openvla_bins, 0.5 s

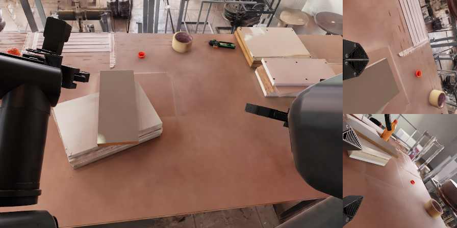R 243 -19 773, -83 -25 50, 50 4 86, 78. L -268 -118 763, 11 -13 99, 96 28 -7, 0. Camera 728, 11 -59 -80

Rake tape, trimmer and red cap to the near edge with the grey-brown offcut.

106 136 125 112 112 146 179 122 143 111 132 124 122 0
